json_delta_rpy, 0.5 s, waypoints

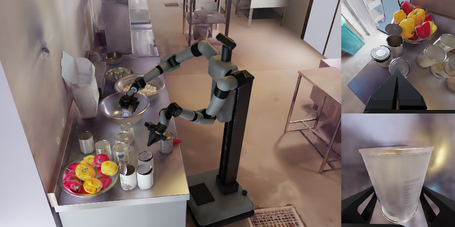R 535 -329 67, 14 -8 -99, 85 -50 16, 86. L 552 232 188, 72 27 -64, 34 -94 -1, 0. Camera 895 1488 1280, -29 -77 -56, -94 35 0

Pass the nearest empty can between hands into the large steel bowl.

{"right": {"position": {"x": 0.4, "y": 1.0, "z": -10.1}, "rotation": {"roll": 0.2, "pitch": -0.3, "yaw": 0.0}, "grip": 0.88}, "left": {"position": {"x": 0.7, "y": -3.1, "z": 0.0}, "rotation": {"roll": -0.7, "pitch": -0.2, "yaw": -0.2}}}
